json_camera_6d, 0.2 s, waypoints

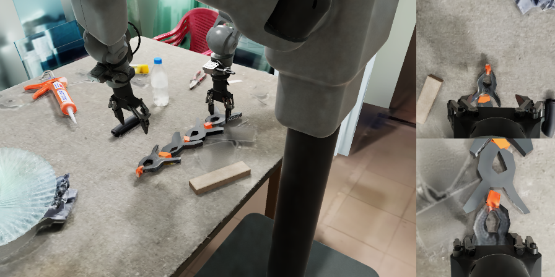R 43 -75 1414, 0 82 57, -83 -32 46, 63. L -213 -31 1099, 10 72 69, -84 -31 44, 89. Camera 772, 0 -82 -58
{"right": {"position": [0.043, -0.075, 1.414], "rotation": [-0.555, 0.478, -0.680, -0.832, -0.317, 0.456], "gripper": 0.063}, "left": {"position": [-0.213, -0.031, 1.099], "rotation": [-0.534, 0.621, -0.573, -0.840, -0.312, 0.445], "gripper": 0.089}}

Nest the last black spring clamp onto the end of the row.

{"right": {"position": [0.036, -0.072, 1.411], "rotation": [-0.553, 0.480, -0.681, -0.833, -0.317, 0.453], "gripper": 0.048}, "left": {"position": [-0.213, -0.031, 1.099], "rotation": [-0.537, 0.621, -0.571, -0.838, -0.317, 0.443], "gripper": 0.089}}
